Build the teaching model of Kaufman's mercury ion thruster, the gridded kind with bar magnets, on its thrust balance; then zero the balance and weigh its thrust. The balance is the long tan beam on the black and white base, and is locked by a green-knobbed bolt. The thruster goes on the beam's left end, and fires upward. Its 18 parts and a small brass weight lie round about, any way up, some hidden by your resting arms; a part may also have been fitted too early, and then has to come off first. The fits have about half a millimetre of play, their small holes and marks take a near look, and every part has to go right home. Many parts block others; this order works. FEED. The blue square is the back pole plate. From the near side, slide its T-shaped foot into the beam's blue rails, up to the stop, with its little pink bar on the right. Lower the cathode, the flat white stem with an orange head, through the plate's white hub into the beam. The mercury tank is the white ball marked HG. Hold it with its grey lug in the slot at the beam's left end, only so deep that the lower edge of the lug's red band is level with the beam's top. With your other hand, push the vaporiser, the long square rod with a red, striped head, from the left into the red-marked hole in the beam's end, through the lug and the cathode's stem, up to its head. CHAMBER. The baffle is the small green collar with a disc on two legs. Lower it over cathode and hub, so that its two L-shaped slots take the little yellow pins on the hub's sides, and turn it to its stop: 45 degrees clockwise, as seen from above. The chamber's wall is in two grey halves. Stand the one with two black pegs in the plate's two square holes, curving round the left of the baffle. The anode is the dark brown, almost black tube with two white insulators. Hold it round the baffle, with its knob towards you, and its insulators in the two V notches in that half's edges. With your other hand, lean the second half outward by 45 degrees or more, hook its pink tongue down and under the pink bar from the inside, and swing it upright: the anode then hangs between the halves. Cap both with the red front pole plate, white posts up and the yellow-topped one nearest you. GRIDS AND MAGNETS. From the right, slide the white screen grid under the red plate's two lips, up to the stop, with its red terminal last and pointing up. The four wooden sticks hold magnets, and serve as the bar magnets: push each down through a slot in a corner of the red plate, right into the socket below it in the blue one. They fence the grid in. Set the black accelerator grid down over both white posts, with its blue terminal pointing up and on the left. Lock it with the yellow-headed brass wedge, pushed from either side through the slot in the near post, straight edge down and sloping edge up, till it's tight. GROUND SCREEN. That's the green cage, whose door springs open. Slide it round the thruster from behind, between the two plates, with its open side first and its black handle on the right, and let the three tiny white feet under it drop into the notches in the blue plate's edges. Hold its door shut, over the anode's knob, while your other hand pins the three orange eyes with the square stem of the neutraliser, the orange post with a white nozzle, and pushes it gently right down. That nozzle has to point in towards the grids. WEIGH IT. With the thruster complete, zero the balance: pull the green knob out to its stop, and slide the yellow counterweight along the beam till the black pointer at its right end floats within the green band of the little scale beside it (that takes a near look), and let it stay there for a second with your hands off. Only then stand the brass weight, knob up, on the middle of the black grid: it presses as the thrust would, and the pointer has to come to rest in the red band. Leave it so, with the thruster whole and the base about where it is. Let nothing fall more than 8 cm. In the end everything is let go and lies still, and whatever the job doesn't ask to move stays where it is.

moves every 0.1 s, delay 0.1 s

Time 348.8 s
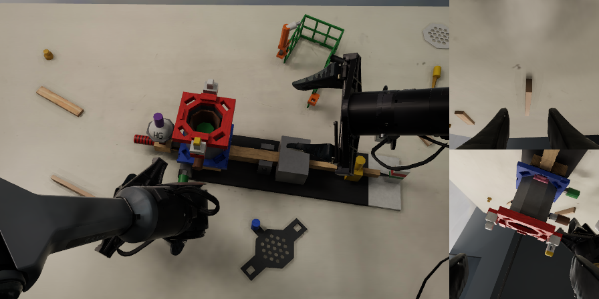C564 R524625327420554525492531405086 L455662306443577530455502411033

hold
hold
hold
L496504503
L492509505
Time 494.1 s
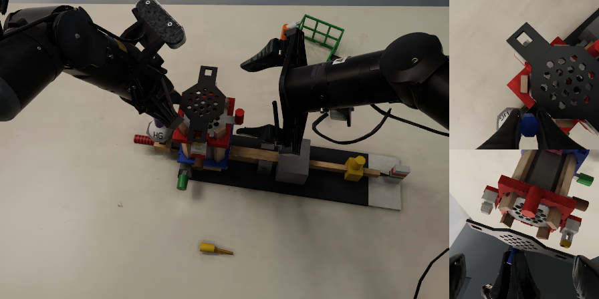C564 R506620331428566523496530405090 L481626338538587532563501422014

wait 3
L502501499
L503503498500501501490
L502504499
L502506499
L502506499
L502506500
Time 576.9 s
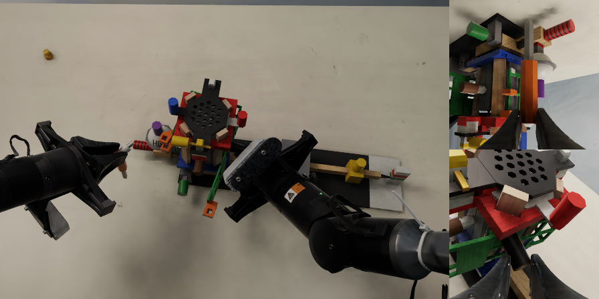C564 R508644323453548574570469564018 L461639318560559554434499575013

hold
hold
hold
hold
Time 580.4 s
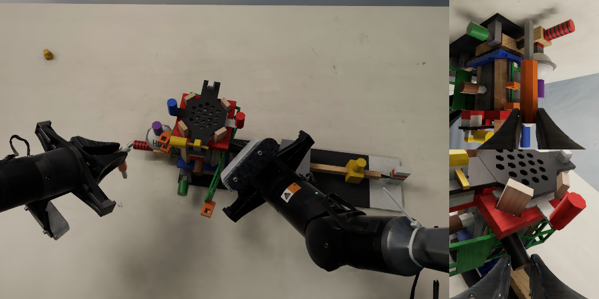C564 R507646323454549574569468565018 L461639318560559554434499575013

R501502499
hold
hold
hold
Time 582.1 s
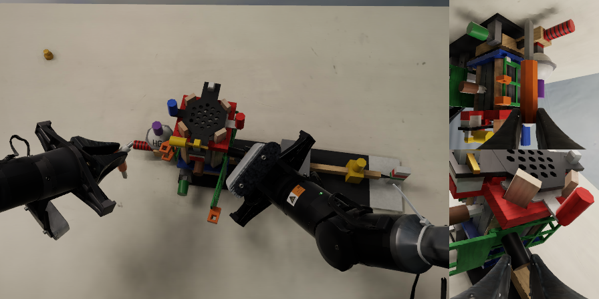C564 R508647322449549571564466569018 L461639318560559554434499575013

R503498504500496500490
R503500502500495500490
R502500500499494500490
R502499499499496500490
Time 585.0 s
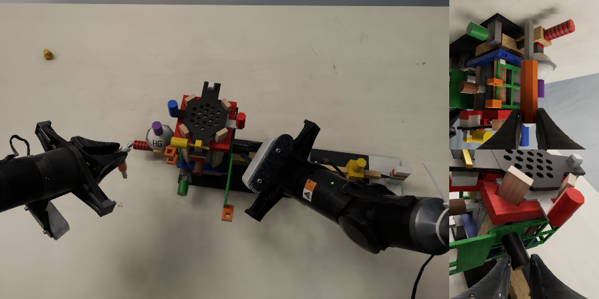C564 R510647324440548564554467577017 L461639318560559554434499575013

R497504499
R497504499
R497503500
R498503500
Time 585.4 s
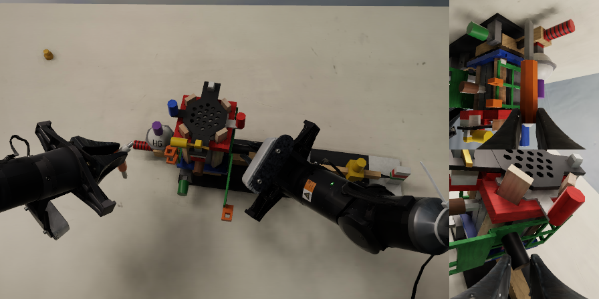C564 R510647324439548564555466577017 L461639318560559554434499575013

R498504500
R498503500
R498502500
hold
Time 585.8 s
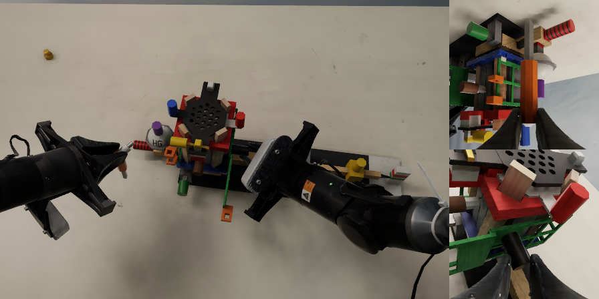C564 R510648324440548564554466577017 L461639318560559554434499575013

hold
hold
R498500500
R497500499
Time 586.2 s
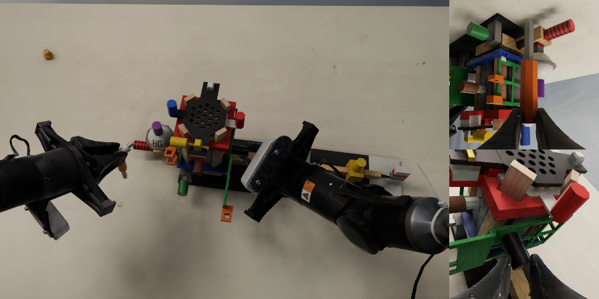C564 R510648324440548564554466577017 L461639318560559554434499575013

R497500499
R497500499
R497500499
R497500499
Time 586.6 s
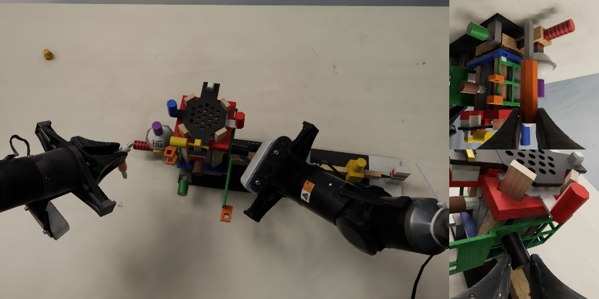C564 R510648324440548564555466577017 L461639318560559554434499575013

R497500499500498499490
R497500499
R497500499
R497500499
R497500499
R497500499
R497500499
R497500499
R497500499
R497500499
R497500499
R497500499
R497500499
R497500499
R498499500
R498497500
R497497500
R496497499499498499490
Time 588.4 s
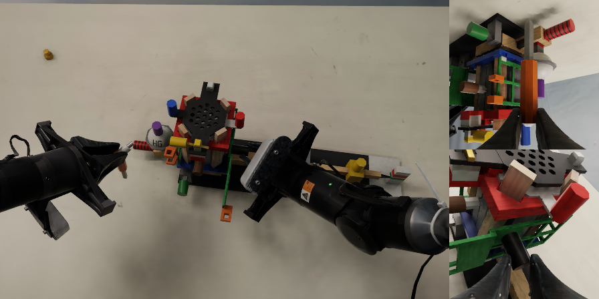C564 R510648324440548564554466577017 L461639318560559554434499575013

R496497498
R495498498
R496498498
R496498498
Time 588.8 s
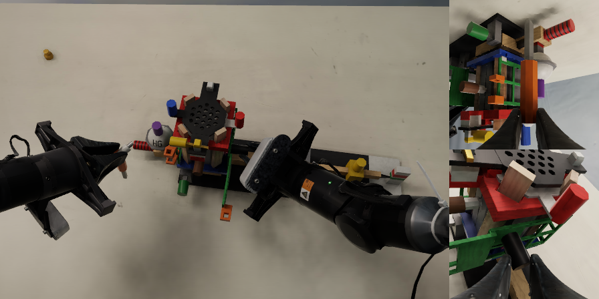C564 R510647324440549564554466577017 L461639318560559554434499575013

R496498498
R496498498
R496498498
R496498498
R496498498
R496498498
R496498498
R496498498
R496498498
R496498498
R496498498
R497498499
R498498499
R499498500
R500498500
R500498499
R501497499
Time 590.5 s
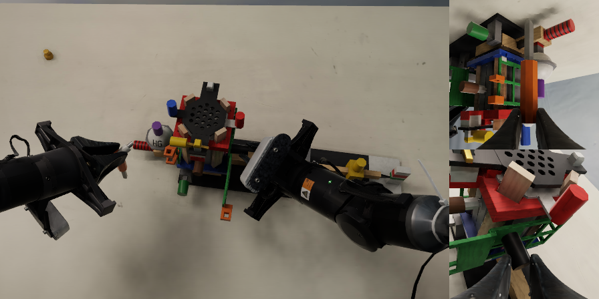C564 R510647325440549563554466577017 L461639318560559554434499575013

R501498499
R501498499
R501498499
R501498499
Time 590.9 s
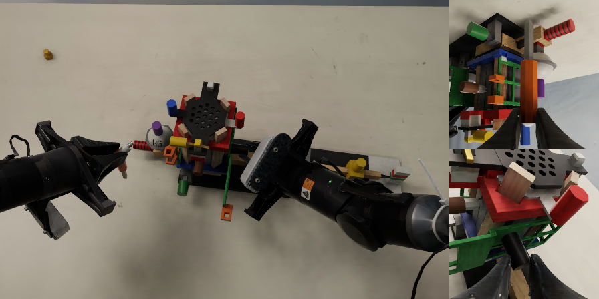C564 R510647325439549563553466578017 L461639318560559554434499575013

R501498499
hold
hold
hold
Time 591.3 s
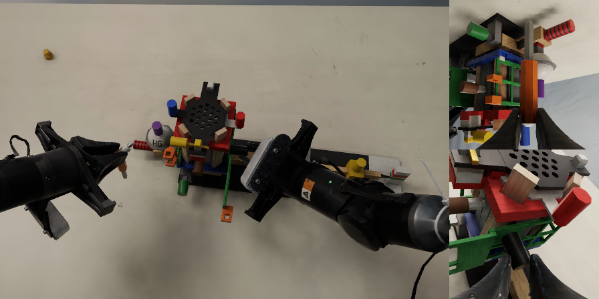C564 R509647324439549562552466578017 L461639318560559554434499575013

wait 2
R500500501
hold
R500501501
hold
R500502502
R500502502
R500502502
R499502502
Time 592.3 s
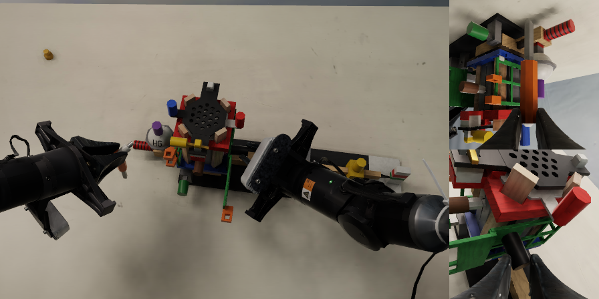C564 R509647324439549562552466578017 L461639318560559554434499575013

R499502502
R500502502
R499502502
R500502502
R500501501
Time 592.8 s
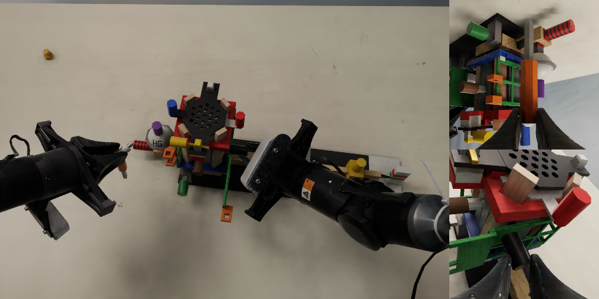C564 R509647324439549562552466578017 L461639318560559554434499575013

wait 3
R500501499
R500501499500501500490
R499501498
R499502498500502500490
R500502499
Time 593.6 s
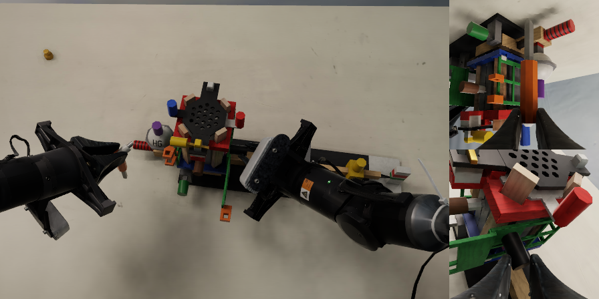C564 R509647324439549562553466578017 L461639318560559554434499575013

R502501500
hold
hold
hold
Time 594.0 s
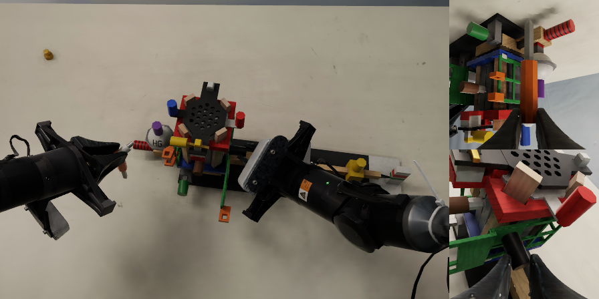C564 R509648324440549563553466578017 L461639318560559554434499575013

hold
hold
R501500499500501500518
R501500499500501500518
R501500499500500500513
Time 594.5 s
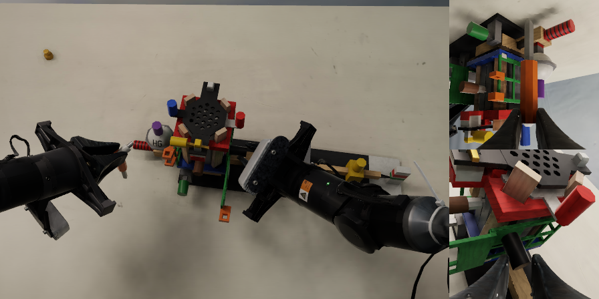C564 R509648324440549564554466577027 L461639318560559554434499575013

hold
R499500498
hold
R501497495
R503495492
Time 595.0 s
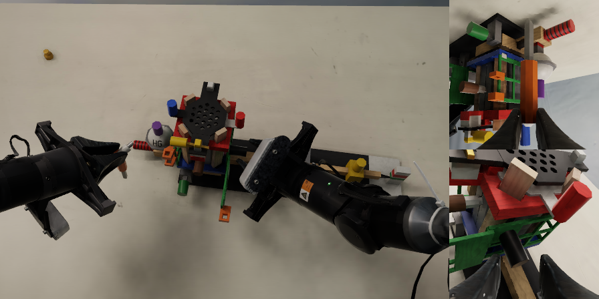C564 R510648324440549564554466577034 L461639318560559554434499575013

R509491487
R514488483
R512486482499498496500
R509486483500496493500
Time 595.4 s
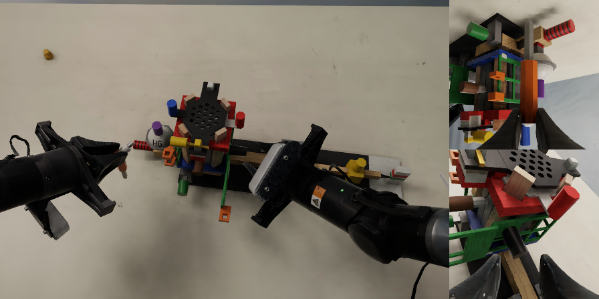C564 R512644321439547564554465577034 L461639318560559554434499575013

R497482486502488486500
R486479489505481480500
R478472492507476476500
R476468493508473474500
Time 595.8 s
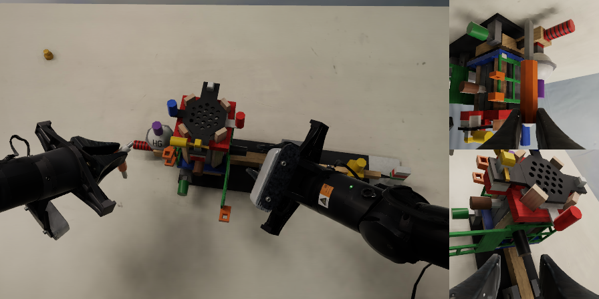C564 R511637316439554557537455582034 L461639318560559554434499575013

R481474499498481478500
R484480504488489483500
R484488507475500491500
R484496509467505494500
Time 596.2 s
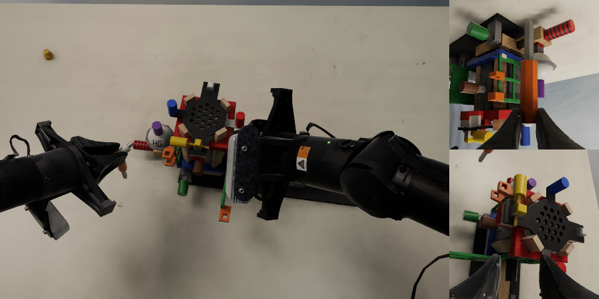C564 R504627317441568544508451587034 L461639318560559554434499575013

R483497506463507497500
R482495502462506499500
R484497498468504500500
R485501496475502501500
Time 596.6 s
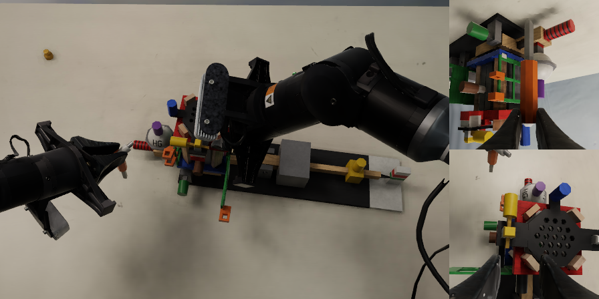C564 R498625320447582521513484598034 L461639318560559554434499575013

R487508495484500501500
R487513496490500500500
R490513497495500500500
R491510498497500500500
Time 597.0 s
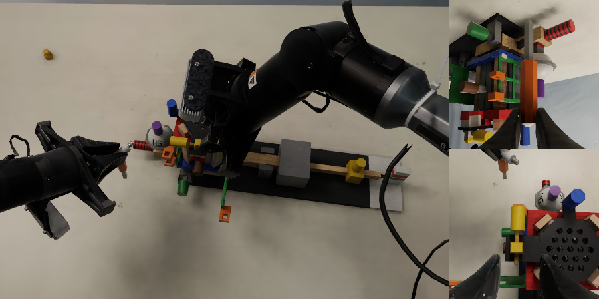C564 R494628320448585508514500599034 L461639318560559554434499575013

R493505498
R495503498
R496502499
R497502499
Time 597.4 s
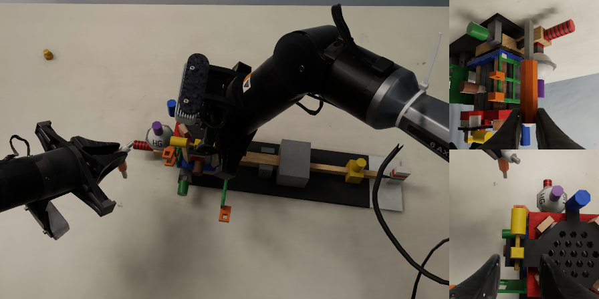C564 R493629320448585507514500599034 L461639318560559554434499575013

R497502498
R497501499
R498500499
hold
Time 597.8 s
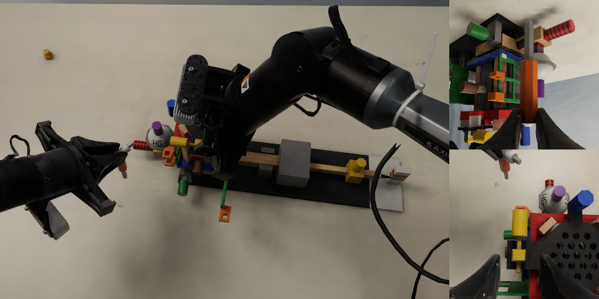C564 R493630319448585506514501599034 L461639318560559554434499575013

hold
hold
R499500500500500500486
R498502501500500500486
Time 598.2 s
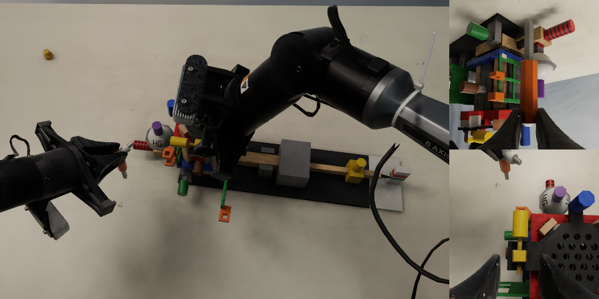C564 R493630319448585506514502599030 L461639318560559554434499575013

R496505501500500500493
R495507501
R494507501
R495506501
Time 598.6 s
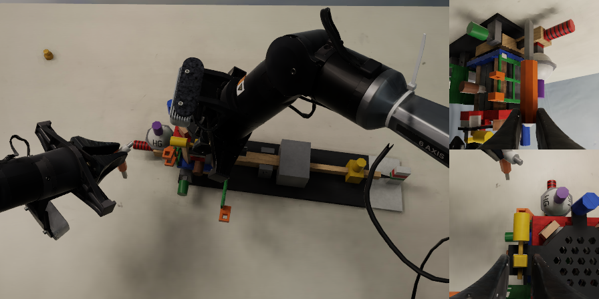C564 R491632319448585506514502599020 L461639318560559554434499575013

R497504501
R499503501
R500502501
hold
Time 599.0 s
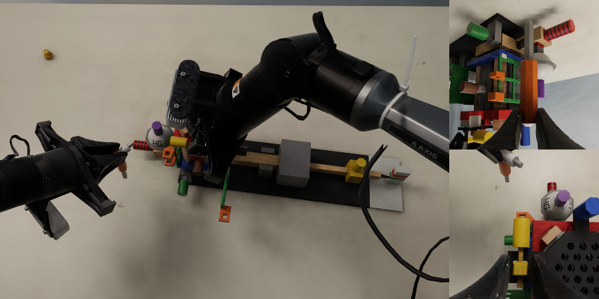C564 R490633319448585506514502599020 L461639318560559554434499575013

hold
R501501500500501500480
R501501500500500500480
R501501500500500500490
R501501500500500500490
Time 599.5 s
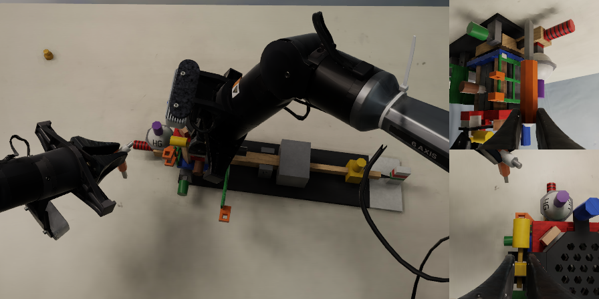C564 R490633319447585506515502599012 L461639318560559554434499575013

R501501499500500500490
hold
hold
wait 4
R501501500
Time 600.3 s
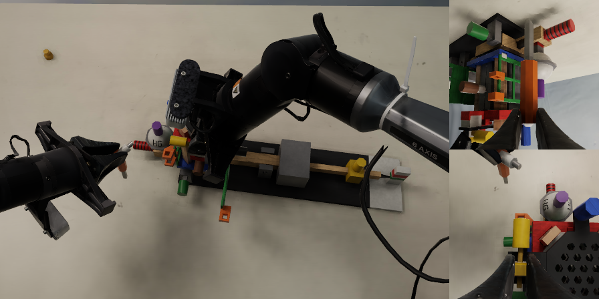C564 R490633319447585507515502599012 L461639318560559554434499575013

R501500500
R501500500499500501490
R501499500
R501499500499500502490
hold
R501498500499500503490
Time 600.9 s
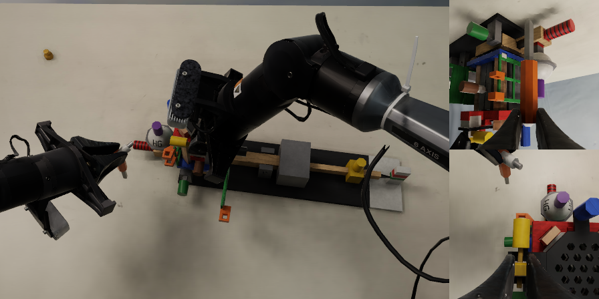C564 R490632319446584506514502599012 L461639318560559554434499575013

R501498501499500503490
hold
hold
hold
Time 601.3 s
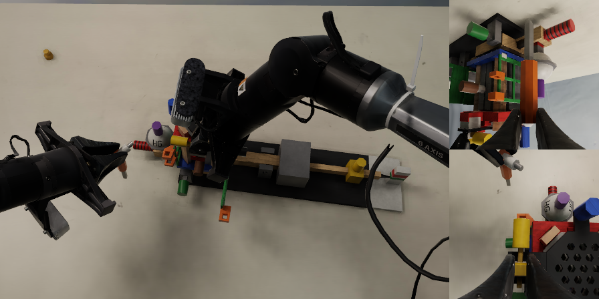C564 R490632319444583505514504599012 L461639318560559554434499575013

hold
hold
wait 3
R499500499500499501490
R498500498
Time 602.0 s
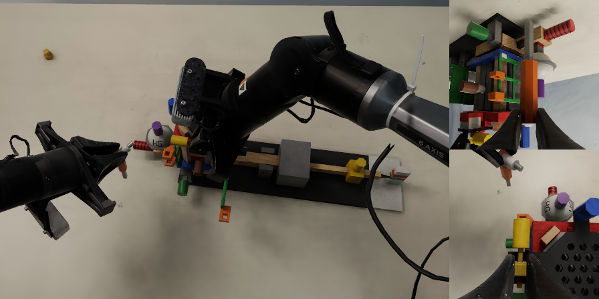C564 R490632319444583505514504599012 L461639318560559554434499575013

R498500498
R498501498
R498501498
R497501498
